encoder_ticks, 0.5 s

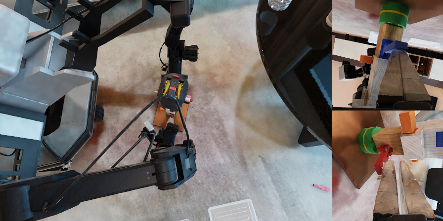R joints 17 136 -71 -48 43 -138, 315 -43 108, 11 87 -48, 37 42 83, 3. L joints -13 137 -85 -20 -45 -110, 331 84 95, -2 -83 -56, 98 9 -18, 3. Camera 298 -308 987, 0 33 -94, 100 0 0
2245,3601,1238,1503,2536,482,3,1895,3601,1080,1817,1538,794,3

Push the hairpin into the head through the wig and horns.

2228,3661,1163,1525,2553,475,3,1900,3612,1065,1830,1535,801,2
